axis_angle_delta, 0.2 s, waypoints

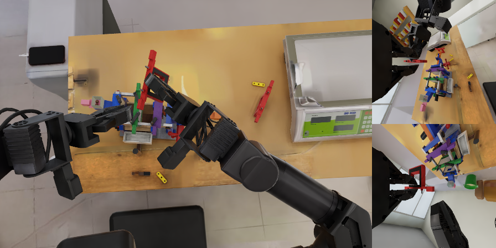R 490 -117 340, 72 57 -40, 6 52 85, 13. L 405 -51 370, 43 -58 -69, 28 82 -51, 20. Camera 206 -187 1113, 21 -1 -98, -6 -100 0

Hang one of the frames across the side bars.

right position: 0.0 0.0 0.0; gripper: 0.0
left position: 0.6 -1.1 -1.1; rotation: -0.93 -0.32 0.18 0.1; gripper: 2.6
